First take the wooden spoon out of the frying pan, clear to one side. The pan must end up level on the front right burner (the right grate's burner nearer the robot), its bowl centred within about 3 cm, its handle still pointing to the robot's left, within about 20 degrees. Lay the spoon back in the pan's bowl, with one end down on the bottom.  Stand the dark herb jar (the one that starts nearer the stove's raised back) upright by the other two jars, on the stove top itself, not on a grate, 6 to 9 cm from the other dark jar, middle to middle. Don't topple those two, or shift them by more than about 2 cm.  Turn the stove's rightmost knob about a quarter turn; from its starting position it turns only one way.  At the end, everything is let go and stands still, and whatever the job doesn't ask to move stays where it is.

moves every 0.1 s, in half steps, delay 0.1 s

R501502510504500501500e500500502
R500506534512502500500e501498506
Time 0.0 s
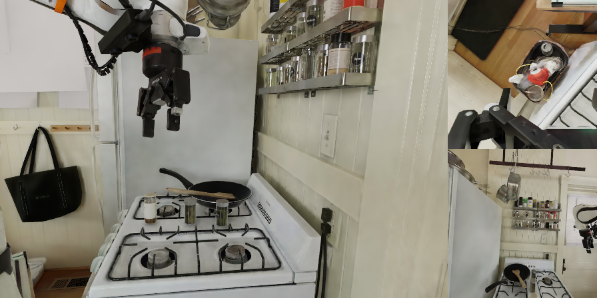C510 R472519366502595470432523570087e360451343

R501508573526504499500e500498512
R503510613538506499500e502496518
R507506644551510499500e505494527
R511498661557516497500e506492533
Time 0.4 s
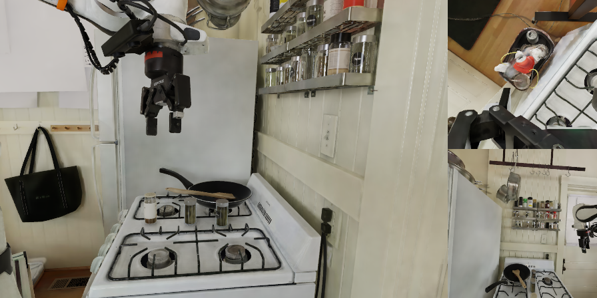C510 R472520378501599483432513572087e360451344

R518486668561520498500e505492537
R523474662561524498500e507492537
R529466651559526500500e509492536
R531462629552526501500e510492534
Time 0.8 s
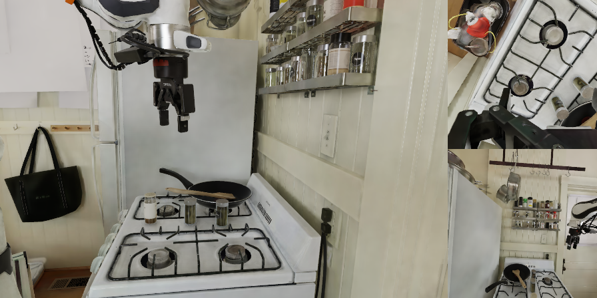C510 R472519403501599515438489578087e360450348

R531462603542522502500e510494528
R527470570530518500500e509494523
R521478539516512500500e508496515
R516484518508508499500
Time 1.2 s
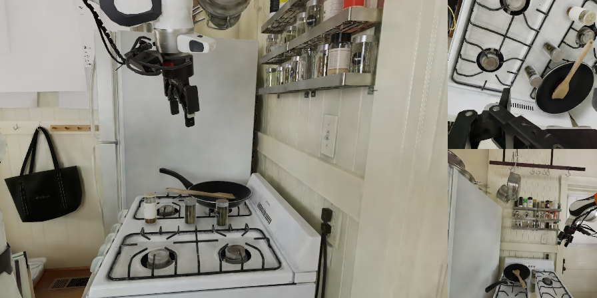C510 R475515418503594535445472579087e361449350

R513488510504506501500
R511490508504504501500
R511490508
R511490506
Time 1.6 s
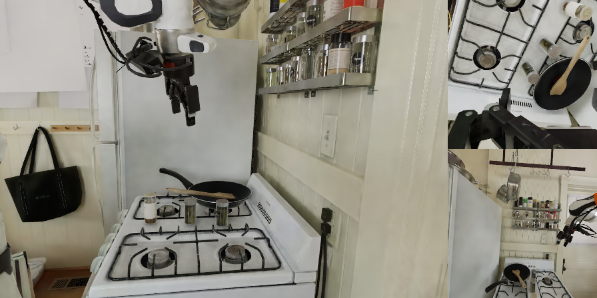C510 R475515419503593537446471579087e361449351

R511492506
R508496503
R504498503
hold
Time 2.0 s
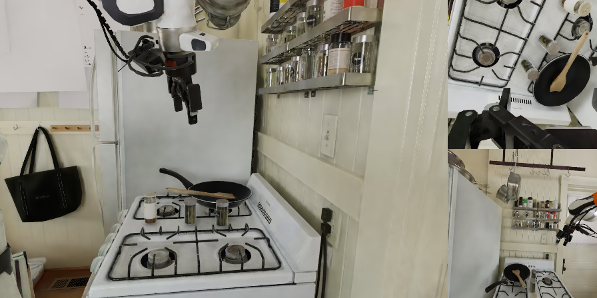C510 R477514420504593538447470579087e362449352

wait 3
R501500504e502500500
R508500513498500502500e518496504
R518502531495500505500e541490513
R531506553493500509500e572484524
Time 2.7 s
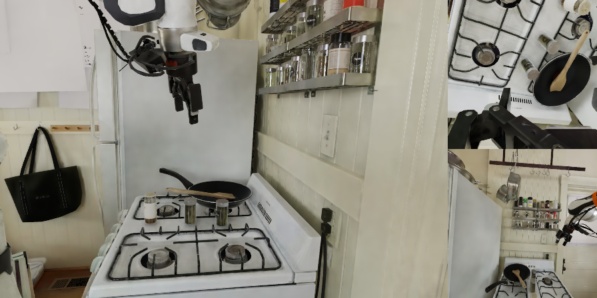C510 R477513421504593538448470580087e363448352

R544514576488500515500e604480536
R554524598484498518500e634482552
R562538615479498521500e656488571
R566552628475498523500e672500589
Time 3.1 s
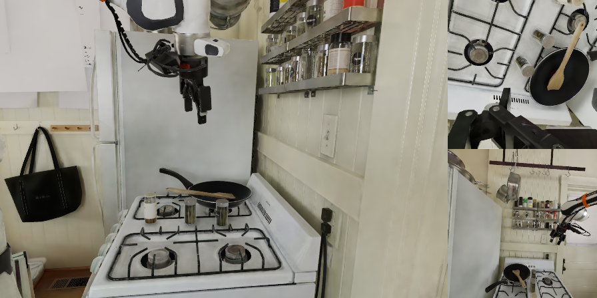C510 R482515432499594535451469581087e375446357

R564570642471498524500e679518608
R561588651467498522500e679538624
R554604660465498522500e673558638
R541620663463498519500e660580648
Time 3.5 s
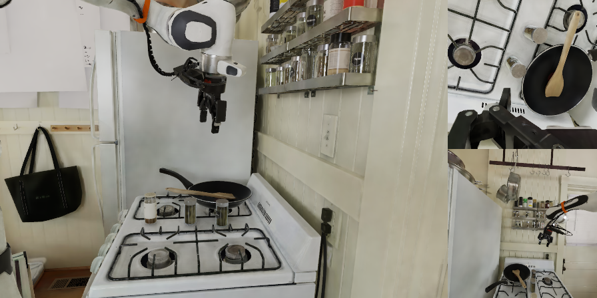C510 R490525454489596526454472584087e397448371

R529634661462500515500e643600656
R518644652462500511500e621616657
R506648640462500509500e599626652
R496646625463500505500e578632643
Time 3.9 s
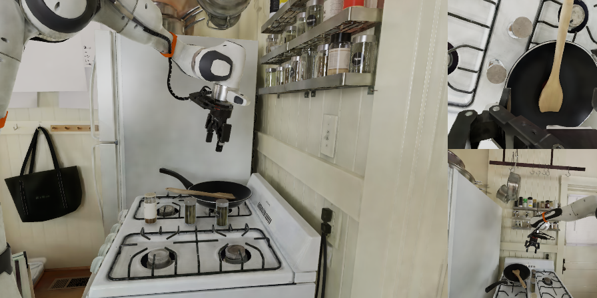C510 R491546479480597512457480588087e416460390

R488640607464500501500e557634631
R484626591466500498500e539626614
R483606570470498496500e526614596
R487580551476498495500e514594575
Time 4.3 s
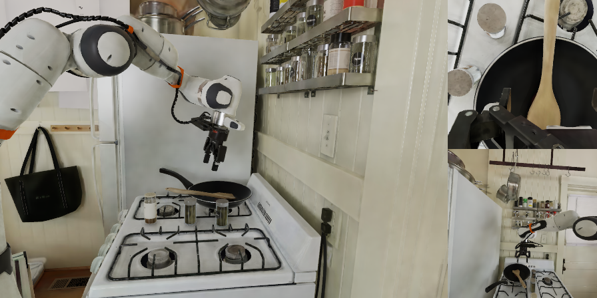C510 R487568496476597499458490590087e425476407

R494550527480498495500e505568551
R503520508485498494500e502542533
R508500497487498494500
R509490491489498494500
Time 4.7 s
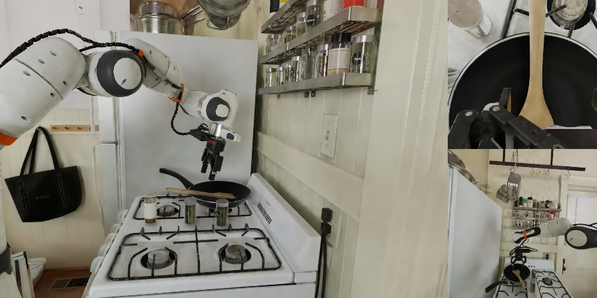C510 R485578503476597495459495591087e427486415

R506488489491496495500
R504492488491496495500
R502496486491496495500
R499498490491496495500
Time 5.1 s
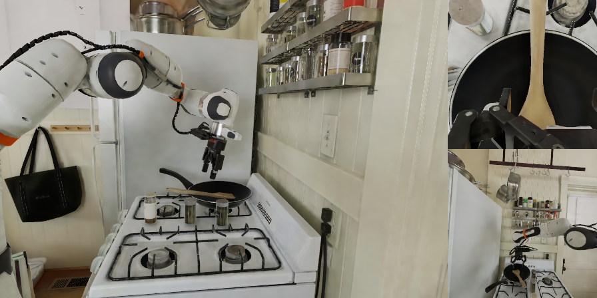C510 R486577503476597494459496591087e428487415

R499500494492498497500
hold
hold
hold
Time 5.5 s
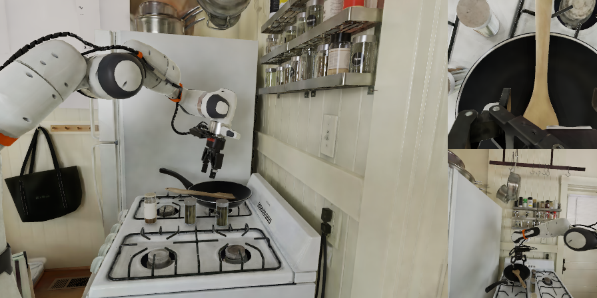C510 R485577501478597489457500590087e427487416

hold
hold
hold
hold
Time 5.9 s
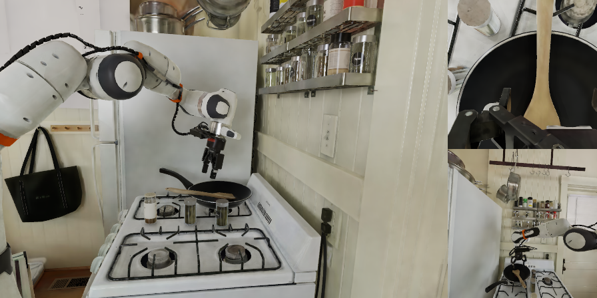C510 R486577501479597489457501590087e427488416

hold
R492528497502500500461
R485556492502500500461
R483568492502500500464
R479578491502498498474
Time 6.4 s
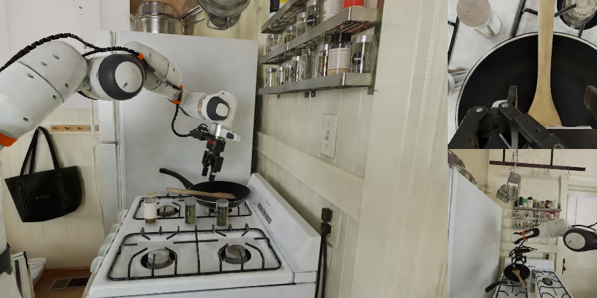C510 R485579501478597488457501590074e427488417

R477580493504498499483
R477570493504498499492
R479558493
R484536496
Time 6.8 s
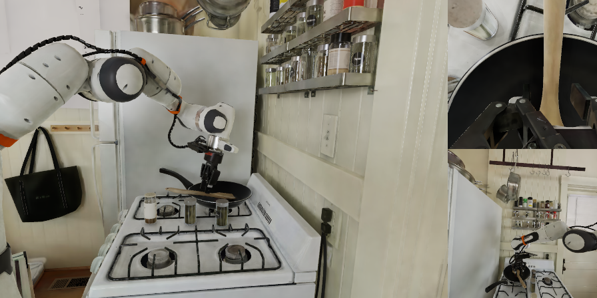C510 R483591499478597488458502591048e427489417

R490518499506498499500
R492506501506498499500
R494502503506498499500
R494502501506498499500
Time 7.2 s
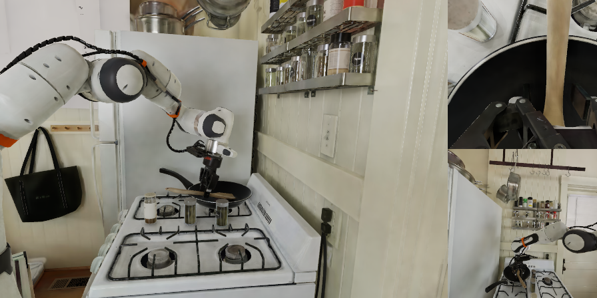C510 R482594499478597487458502591048e427490418

R492502501506498499500
R490500499504498501460
R491498495502498500460
R493496495502498500460
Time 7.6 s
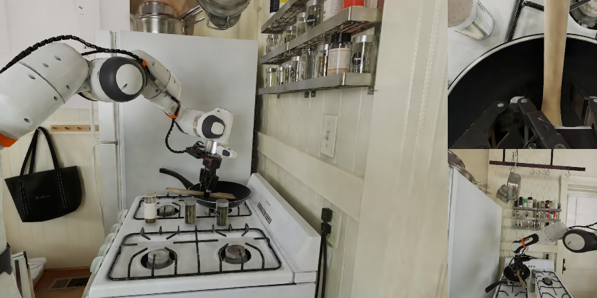C510 R482595499479597489457501591040e427489417

R497496496502498500465
R499496496502500502474
R498498498500500502480
R500500502500500502480
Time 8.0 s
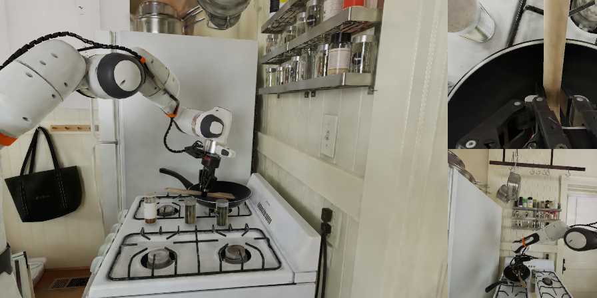C510 R481595499479597489457500590019e426487417

R502500502500500502480
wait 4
R500482502
R500464502
R506438487502492498490
R512418469504484497490
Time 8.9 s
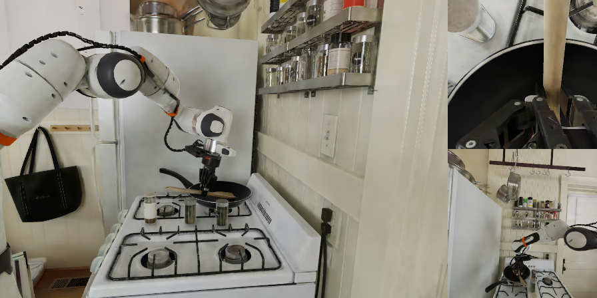C510 R481594499479597490457500590019e426487416

R520424440504480497490
R524440412503478496490
R524460396501478494490
R527476389499476492490
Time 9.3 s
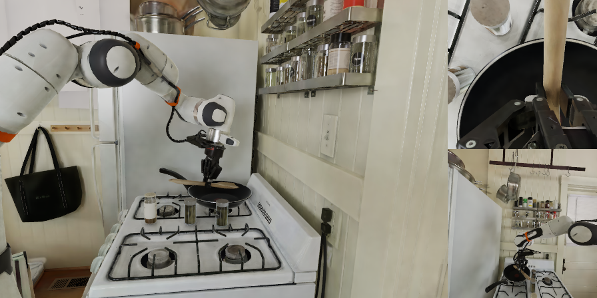C510 R486582494480598492448496586019e425480411

R529484389501476490490
R528486391502476488490
R519490418501482490490
R521488418501482490490
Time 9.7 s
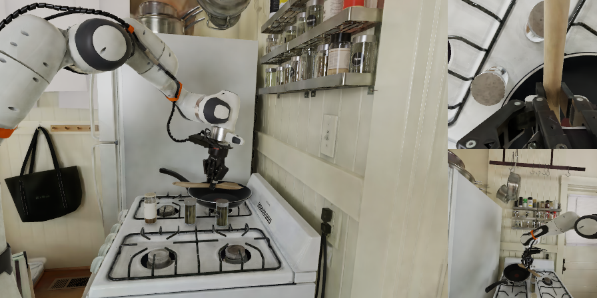C510 R490580480482598492440495580019e424472404

R523488414502480488490
R531488405504478486490
R524490423502482488490
R525486419502482488490
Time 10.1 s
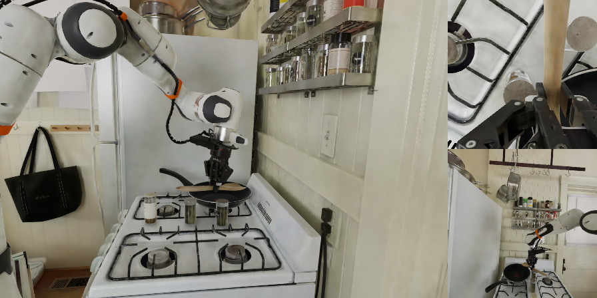C510 R493579471484598492434495575019e423468399

R527486415502480488490
R533484405504478488490
R524488424501482490490
R527486421503482490490
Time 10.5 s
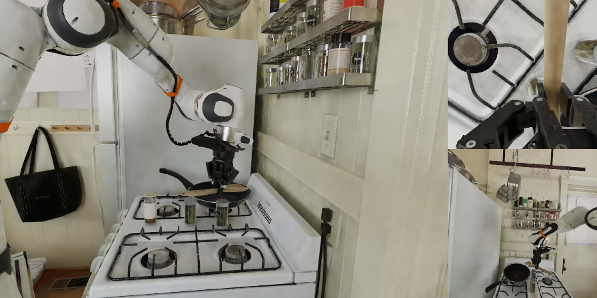C510 R498577458487599493427495568019e421463393

R527486419504480488490
R532484407504478486490
R526486427502482488490
R526488423502482488490
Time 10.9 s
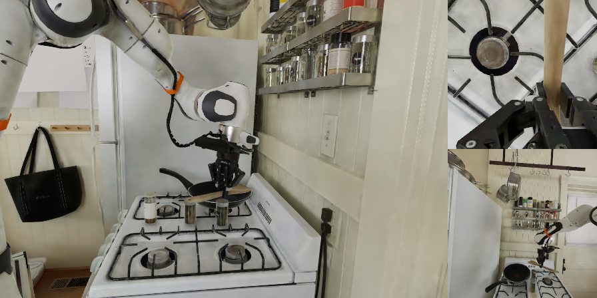C510 R502575448489599495421494561019e420460388

R527488419502480488490
R532490409502476488490
R526492427501482490490
R522518438501482490490
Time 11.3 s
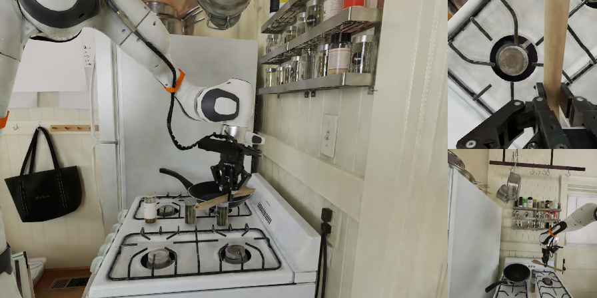C510 R506574437492600496416495554019e418458383

R519546448504480488490
R516564454504478488490
R513582465504476488490
R511588479503476490490
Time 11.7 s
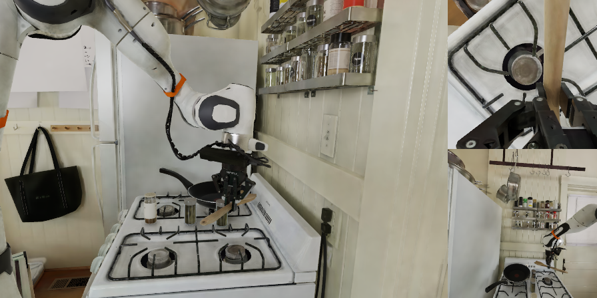C510 R508580429495600498411496546019e419457381

R511586491503478490490
R510564499503484492490
R510554501503488492490
R512544504503490492490
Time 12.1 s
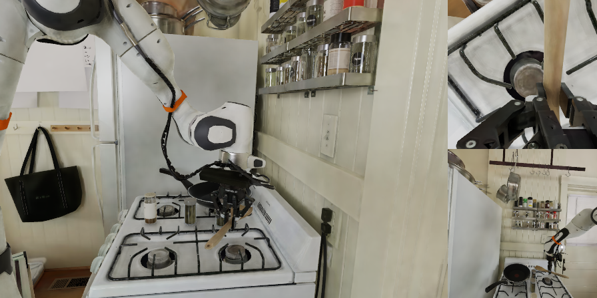C510 R508591427497600499407497537019e422459383

R510540503503492494490
R510538501503494494490
R510532501503494494490
R510528503503496494490
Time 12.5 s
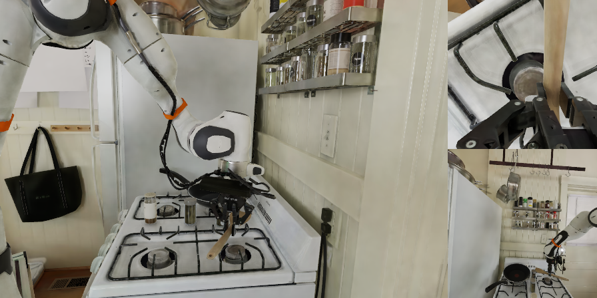C510 R508597427498600499406498534019e424461384

R510524503
R510524503
R510524503
R508522503
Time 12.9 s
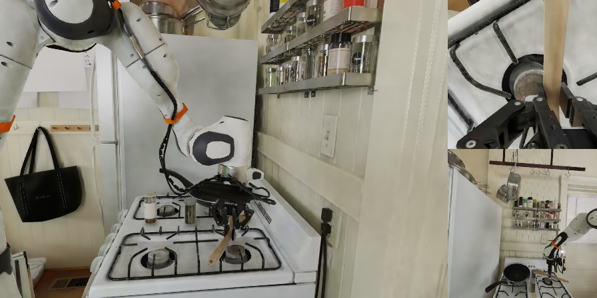C510 R508600427498600500406499533019e426462385

R508516503
R508510503
R510506503
R510504503
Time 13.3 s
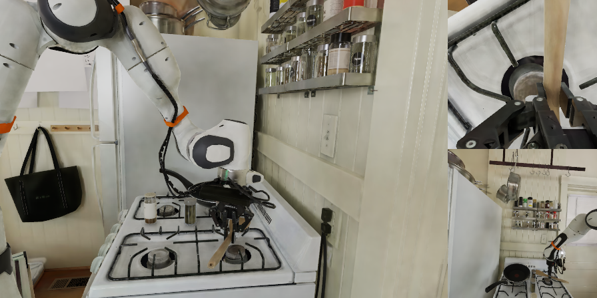C510 R508602427498600500406499533019e427463385

R506504503
R504504503
hold
hold
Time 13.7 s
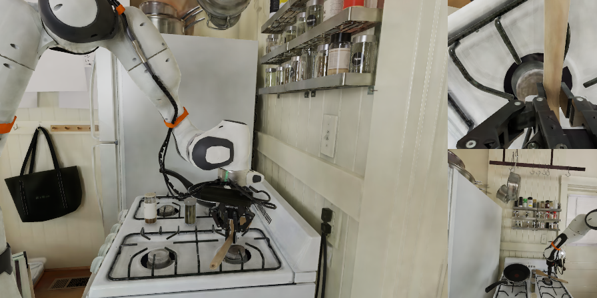C510 R509603428500600501405500533019e427464385

hold
hold
hold
R500500498500500500520
R500500498500500500520
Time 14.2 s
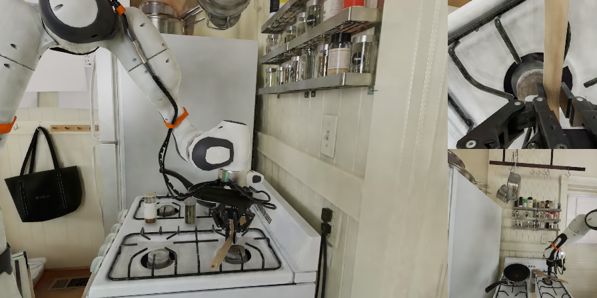C510 R509603428500600501405500532019e427464385

R500500500500500500520
R500500500500500500513
hold
hold
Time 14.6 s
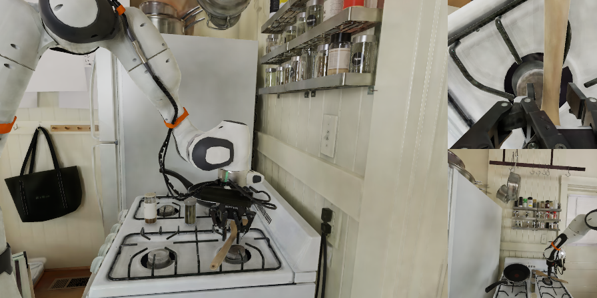C510 R509603428500600501405500532040e427464385

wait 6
R500452500498498498500
R500402500497498494500
R492362511496494485500
R477338519492492481500
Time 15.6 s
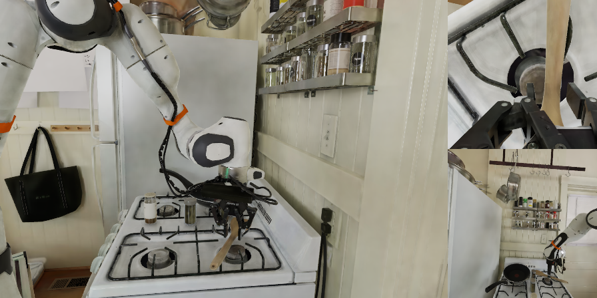C510 R511598429503600502405502531040e425462384

R453370538490494481500
R433412550490498483500
R424452559490500485500
R438478542491502489500
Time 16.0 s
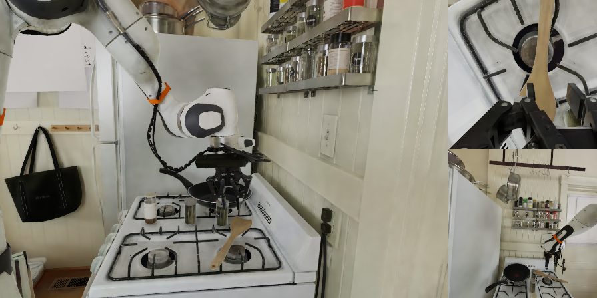C510 R508579437514599500404513526040e414455381

R448490546494502487500
R453494550494500485500
R451494562494500483500
R457494553496500485500
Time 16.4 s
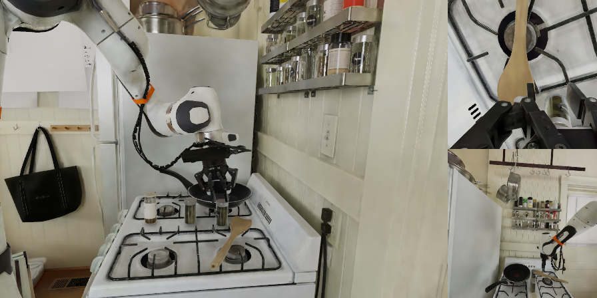C510 R500578446519598498405519523040e410453382

R456494557496500485500
R456494559496500483500
R455496567496500481500
R460498555498502484500
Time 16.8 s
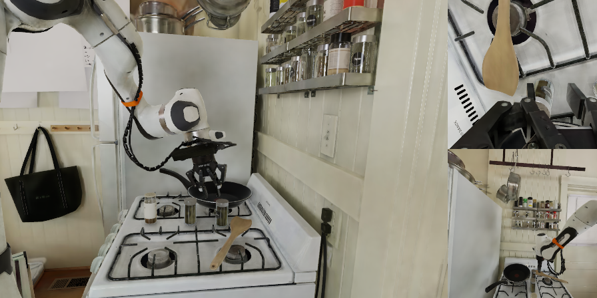C510 R493578456526597496406526520040e408453385

R460500559498502484500
R463502564498502484500
R460504571496500481500
R470504563498500486500
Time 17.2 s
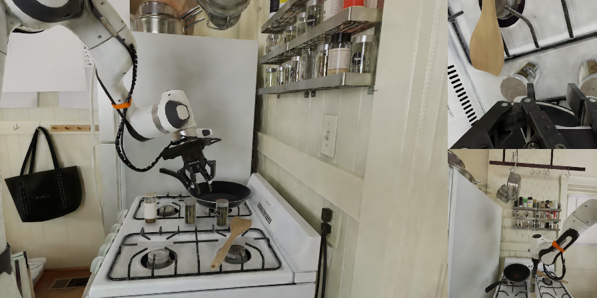C510 R485578465533594496407533518040e405454387

R471504569496500483500
R474502571496502481500
R471502579495502479500
R477500566494504483500
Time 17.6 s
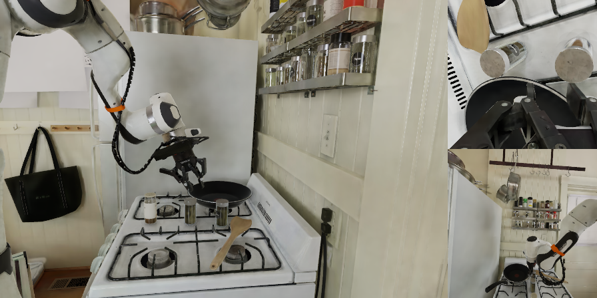C510 R479579474538592497409538515040e404455391

R477500568492504483500
R477498570492502481500
R473498579493502479500
R479498566494504481500
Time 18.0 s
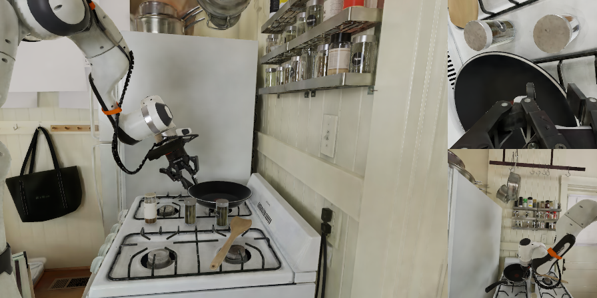C510 R472580484543590497411543513040e403457396

R479500570495504479500
R478502574495502477500
R478502576495502477500
R481502570495504479500
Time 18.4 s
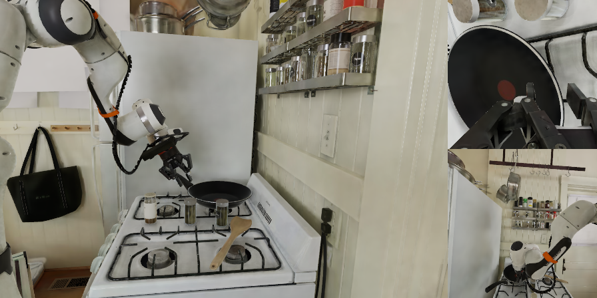C510 R465581495550586497414550509040e402460402

R492508561494504481500
R505510553496504481500
R512512546496504481500
R515512538498504484500
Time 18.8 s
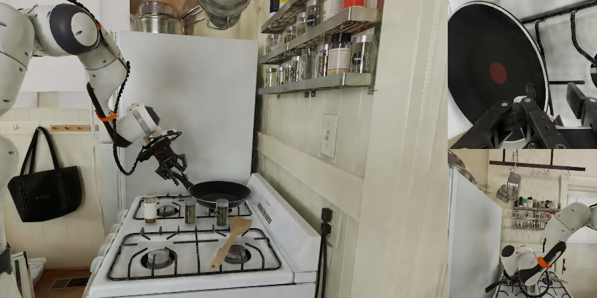C510 R461582503554584497416554507040e400463408

R514508534498506484500
R514504530498506486500
R512502528498506486500
R513500526498504486500
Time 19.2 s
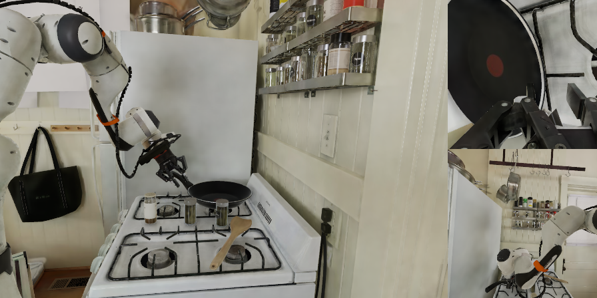C510 R461585507557582496418557506040e401467412

R513500524498504484500
R514500520498504486500
R514496516500506486500
R515492512500506488500
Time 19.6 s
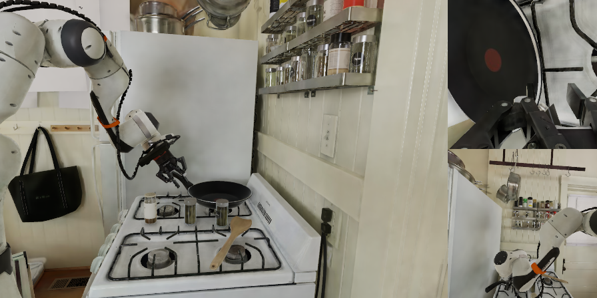C510 R460587510559581496419559505040e401469415

R515490508500506488500
R515488506500506488500
R516488504500506488500
R516488504500506488500
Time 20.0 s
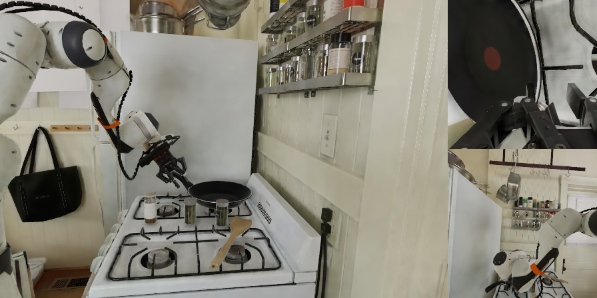C510 R460587511559581497419559505040e401470415

R511492506499506492500
R505496505499504494500
R504500503
hold
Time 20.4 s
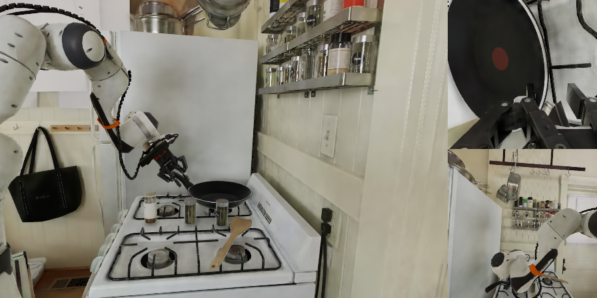C510 R462586511562578495422563507040e400470416

hold
hold
hold
hold
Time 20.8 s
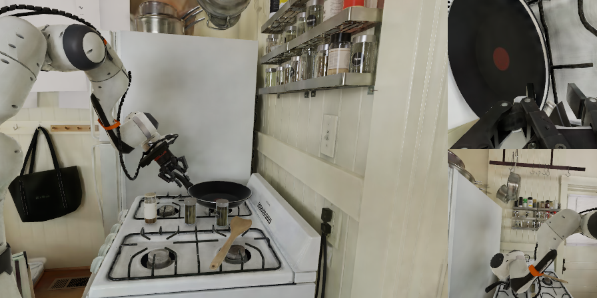C510 R462586511563577494423564507040e400471417

hold
R516520498
R534544498
R545558498
R548566502
R541560509503498504500
R533548512505498505500
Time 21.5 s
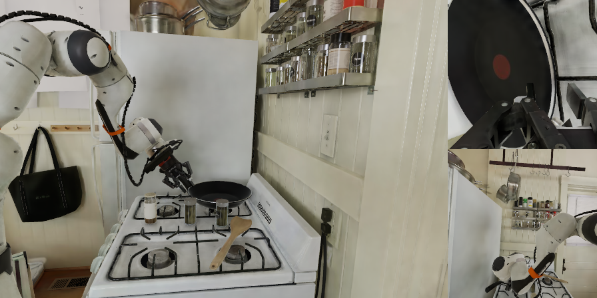C510 R468593509564576492424564506040e402474420

R520530515505498505486
R510518513506496503486
R502508514506496503489
R500506512506496503500
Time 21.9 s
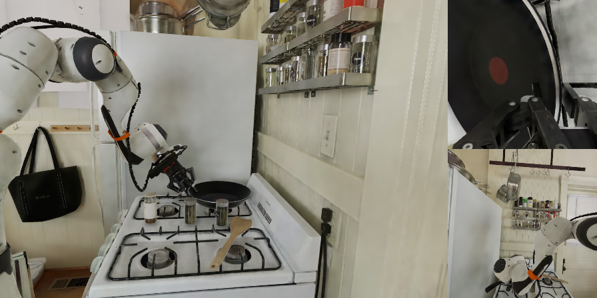C510 R471597509564577492424564506026e404477421

R501506510505498505500
R499506510505498505500
R501506506
R500506502
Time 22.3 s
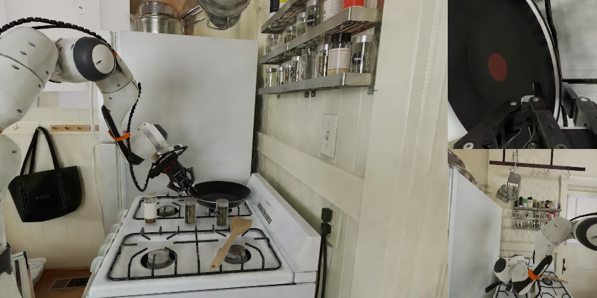C510 R471597510563577494423564506026e404477421

R500504500
hold
hold
R496500499
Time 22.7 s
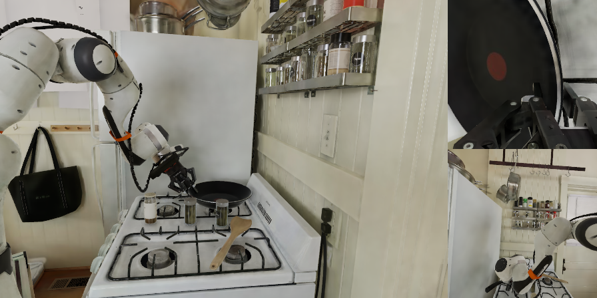C510 R472598511563578495423563507026e404478421

R496500499
hold
hold
R498500498498500500474
R500500498498500500474
